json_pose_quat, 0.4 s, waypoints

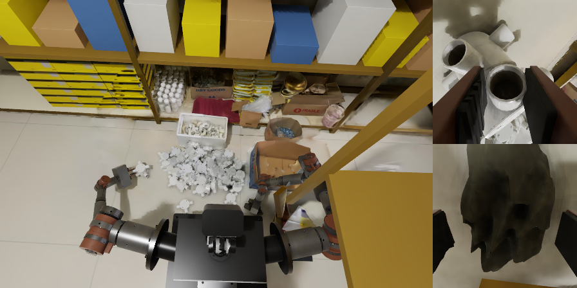R 261 -258 59, -15 -1 -99, 91 -39 -13, 72. L 472 603 98, 64 -36 -68, 77 29 57, 24. Camera -89 23 1607, 47 0 -88, 3 -100 2
{"right": {"position": [0.261, -0.258, 0.059], "rotation": [0.039, -0.832, -0.549, 0.064], "gripper": 0.072}, "left": {"position": [0.472, 0.603, 0.098], "rotation": [0.393, 0.592, 0.700, 0.072], "gripper": 0.024}}

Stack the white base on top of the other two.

{"right": {"position": [0.258, -0.258, 0.037], "rotation": [0.040, -0.830, -0.552, 0.062]}, "left": {"position": [0.473, 0.604, 0.090], "rotation": [0.394, 0.592, 0.700, 0.072], "gripper": 0.000}}
